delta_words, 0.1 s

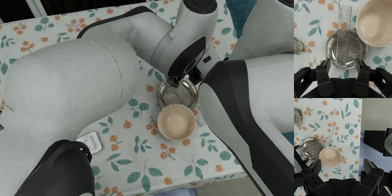R 182 561 230, 2 100 -2, 20 -2 -98, 85. L 112 743 396, 2 100 1, -80 2 -60, 52. Camera 866, 0 91 41, 100 0 0

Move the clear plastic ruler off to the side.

L right 4 down 13 away 2 tipnear 1 cw 2 tipleft 1 close 1
